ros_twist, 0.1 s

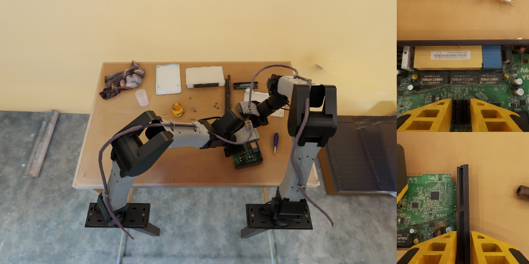R 348 -178 28, -14 64 -76, 98 21 0, 11. L 254 -165 19, 13 -61 -78, -98 -22 0, 15. Camera -116 -21 846, 46 2 -89, 1 -100 -2

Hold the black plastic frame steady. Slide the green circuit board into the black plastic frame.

right_twist: {linear: {x: 0.000, y: 0.000, z: 0.000}, angular: {x: 0.00, y: 0.00, z: 0.00}}
right_gripper: {position: 0.024}
left_twist: {linear: {x: 0.002, y: 0.007, z: 0.001}, angular: {x: 0.00, y: -0.02, z: -0.04}}
left_gripper: {position: 0.032}
